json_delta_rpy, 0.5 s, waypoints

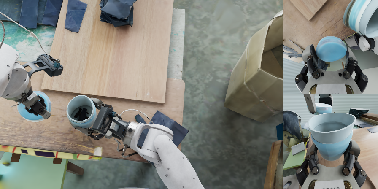R 377 227 78, 28 96 0, 96 -28 0, 87. L 370 344 148, -1 0 -100, -57 -82 1, 93. Camera 154 23 930, 34 3 -94, 10 -99 0

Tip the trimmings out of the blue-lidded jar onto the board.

{"right": {"position": {"x": -0.4, "y": 0.4, "z": -0.1}, "rotation": {"roll": 0.1, "pitch": 0.1, "yaw": 0.3}, "grip": 0.52}, "left": {"position": {"x": 2.5, "y": 43.6, "z": -109.0}, "rotation": {"roll": -0.1, "pitch": -0.6, "yaw": 8.8}, "grip": 0.56}}
